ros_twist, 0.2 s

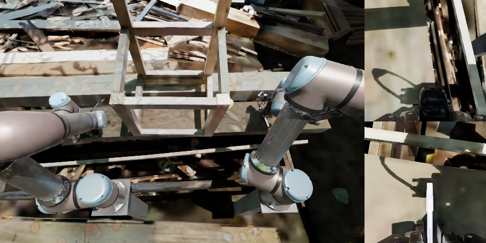R 457 -453 683, 0 3 -100, -19 98 3, 21. L 348 545 745, -1 -8 -100, -99 11 0, 34. Camera -150 37 1768, 47 1 -88, -1 -100 -2

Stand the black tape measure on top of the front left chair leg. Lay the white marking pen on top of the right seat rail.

right_twist: {linear: {x: 0.004, y: -0.002, z: 0.006}, angular: {x: 0.00, y: 0.00, z: 0.00}}
right_gripper: {position: 0.000}
left_twist: {linear: {x: -0.020, y: 0.024, z: 0.269}, angular: {x: 0.03, y: 0.01, z: -0.34}}
left_gripper: {position: 0.000}
